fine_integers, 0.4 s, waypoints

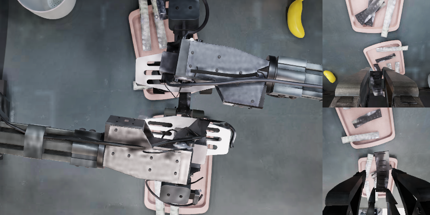R 69 -26 181, 0 0 -100, 0 -100 0, 41. L 14 -29 172, 31 -3 -95, 8 100 0, 19. Camera -8 -11 854, 5 3 -100, 2 -100 -3
6855,-2589,18079,-31406,59,-41,4075,1351,-2884,17207,1150,28210,-211,1931

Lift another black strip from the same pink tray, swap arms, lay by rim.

6855,-2791,18067,-31487,58,-44,4248,1252,-2686,17208,1085,28219,-87,1438
